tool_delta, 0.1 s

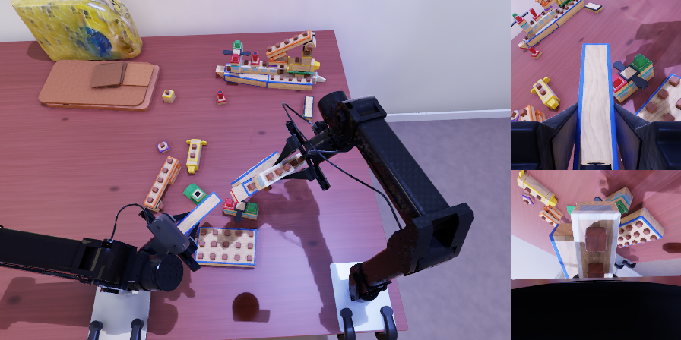R 54 631 333, -76 63 -18, 49 37 -79, 31. L -153 687 233, 42 52 75, 67 39 -64, 31. Camera 851, 0 88 47, 100 0 0

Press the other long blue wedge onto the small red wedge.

R494499513497490523469 L507508488496502520469
